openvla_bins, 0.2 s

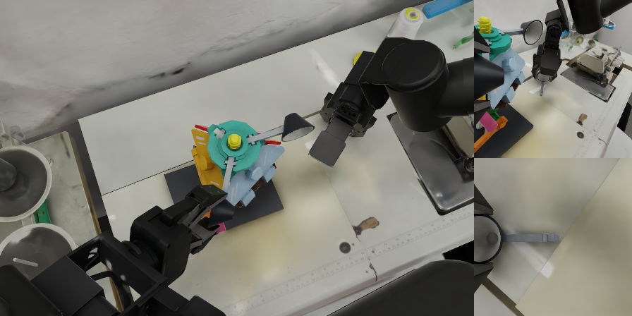R 213 -72 860, 7 19 98, -84 -51 17, 51. L -35 71 574, 58 -36 73, -18 82 55, 51. Camera 799, 0 -35 -94

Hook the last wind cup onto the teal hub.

128 128 128 129 128 128 25 128 128 128 128 128 128 25
